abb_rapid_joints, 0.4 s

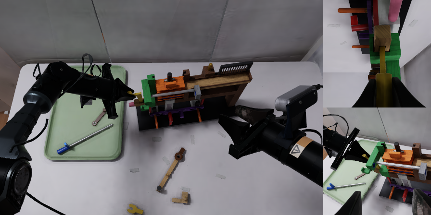R joints 25 55 -58 20 37 -4, 263 -133 387, 67 59 -45, 50 -81 -31, 45. L joints -7 112 -84 -52 59 -82, 413 101 190, 14 -70 -70, 98 17 2, 13. Camera 67 12 864, 41 -1 -91, -1 -100 0
T_ROB_R: MoveAbsJ [25.3,54.6,-58.2,20.0,36.7,-3.8], vmax, fine, tool0;
T_ROB_R: g_MoveTo 45.0;
T_ROB_L: MoveAbsJ [-6.9,111.7,-84.1,-51.8,59.5,-82.4], vmax, fine, tool0;
T_ROB_L: g_MoveTo 13.3;

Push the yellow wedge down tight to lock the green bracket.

T_ROB_R: g_MoveTo 45.8;
T_ROB_L: MoveAbsJ [-7.1,113.8,-86.2,-50.7,61.0,-83.4], vmax, fine, tool0;
T_ROB_L: g_MoveTo 0.0;
